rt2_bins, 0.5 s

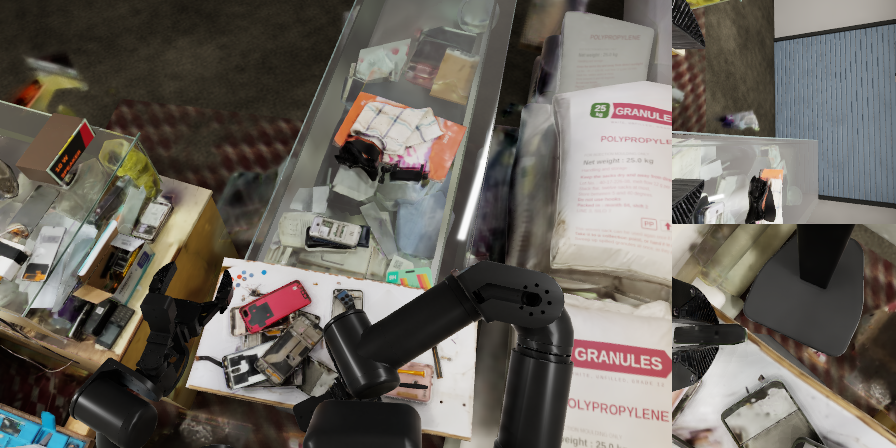R 179 -11 34, -1 -1 -100, 92 40 -1, 17. L 443 313 190, 96 -16 -24, -17 -98 -2, 105. Camera 11 25 1134, 48 1 -87, -1 -100 -2

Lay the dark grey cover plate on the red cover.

0 135 133 137 131 126 133 255 128 128 128 128 128 128 0
